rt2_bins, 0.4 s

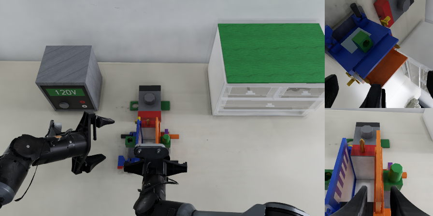R 276 23 159, 84 -1 -55, -1 -100 1, 24. L 285 163 216, 46 -57 -68, 69 -26 68, 99. Camera 4 4 865, 51 0 -86, 1 -100 0

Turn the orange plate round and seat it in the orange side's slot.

0 135 128 123 128 128 128 195 128 128 128 128 128 128 1
